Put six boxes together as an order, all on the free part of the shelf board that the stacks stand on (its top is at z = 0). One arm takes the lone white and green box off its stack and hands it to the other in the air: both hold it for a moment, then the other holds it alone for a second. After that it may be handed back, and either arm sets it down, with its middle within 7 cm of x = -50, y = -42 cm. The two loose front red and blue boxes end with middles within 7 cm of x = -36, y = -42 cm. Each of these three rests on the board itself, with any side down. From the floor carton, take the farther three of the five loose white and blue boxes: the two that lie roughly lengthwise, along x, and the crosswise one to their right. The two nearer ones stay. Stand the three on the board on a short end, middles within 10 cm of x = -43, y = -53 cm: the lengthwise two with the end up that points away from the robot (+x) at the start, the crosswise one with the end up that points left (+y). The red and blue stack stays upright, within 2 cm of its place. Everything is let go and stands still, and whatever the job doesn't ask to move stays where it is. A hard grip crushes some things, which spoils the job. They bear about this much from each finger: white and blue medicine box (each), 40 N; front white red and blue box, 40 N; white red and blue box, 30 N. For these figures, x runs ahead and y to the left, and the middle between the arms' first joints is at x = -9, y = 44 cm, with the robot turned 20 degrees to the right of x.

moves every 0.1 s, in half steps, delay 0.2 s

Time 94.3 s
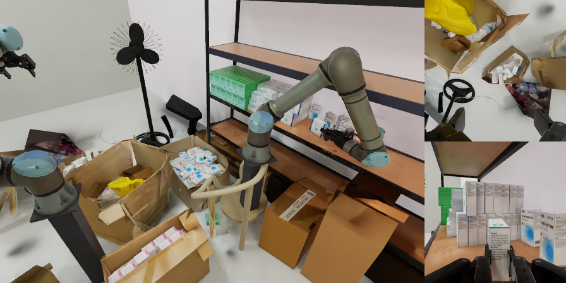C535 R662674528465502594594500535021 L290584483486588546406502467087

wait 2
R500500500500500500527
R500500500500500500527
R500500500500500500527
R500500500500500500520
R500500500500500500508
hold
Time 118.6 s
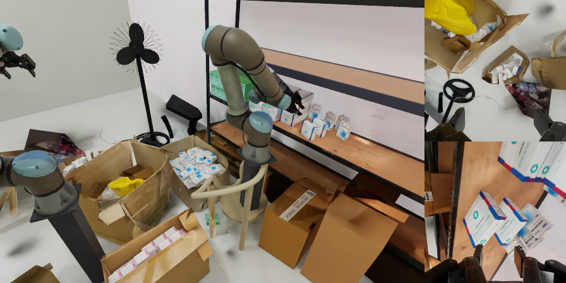C535 R626648533575566491549455574044 L290584483486588546406502467087

R462502606542486493500
R450498613548484494500
R438496616552482496500
R427494613552480501500
R419494604550480502500
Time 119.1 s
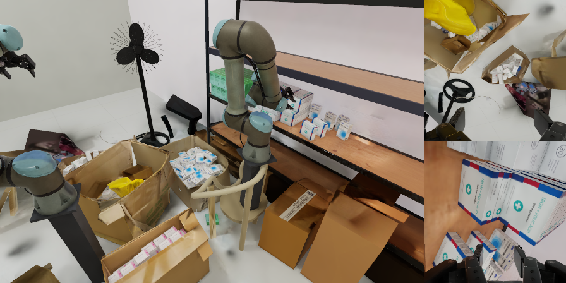C535 R619647555578560518539430560044 L290584483486588546406502467087

R416492592547480504500
R418492577542482507500
R426492560536484508500
R439494542526486508500
R461496524517492504500
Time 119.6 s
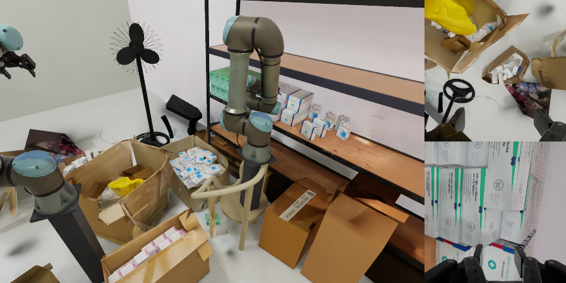C535 R601646576572549550534413536044 L290584483486588546406502467087

R483498511506496501500
R495500503
hold
hold
hold
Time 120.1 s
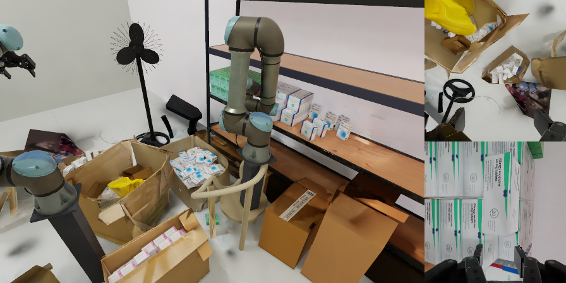C535 R595645580568546557535411530044 L290584483486588546406502467087

hold
R509504506500500500460
R517510513500500500460
R525516518500500500460
R523516519500500500471
R522514517500500500486
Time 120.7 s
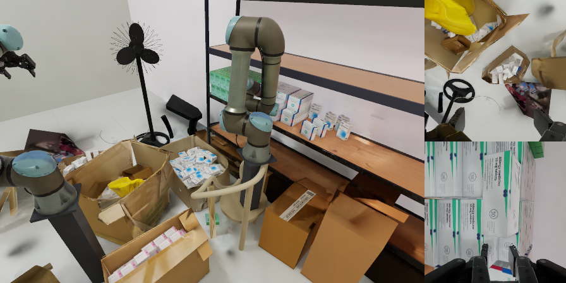C535 R597646582568546557535411530015 L290584483486588546406502467087

R522510520
R523506521
R524504523
R525504522
R516506514
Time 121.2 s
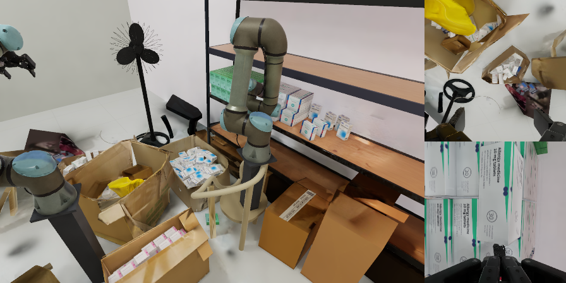C535 R601648586568546558535411530001 L290584483486588546406502467087

R505504511
R492502510
R482500509
R473500505
R467502504
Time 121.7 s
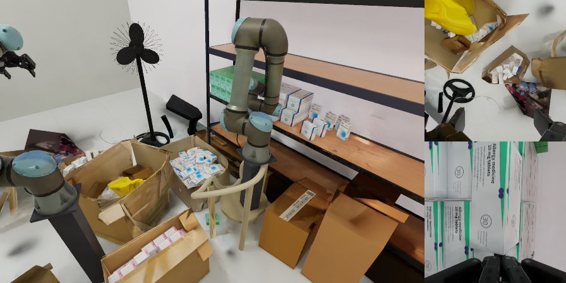C535 R603649589568545558535411530001 L290584483486588546406502467087

R465500505
R478500502
R478502502
R478500502
R467500504
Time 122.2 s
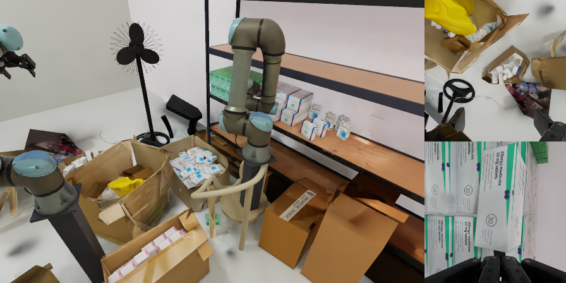C535 R597649590568546557535411530001 L290584483486588546406502467087

R467500504
R478500502
R489500502
hold
R492500491503500498500
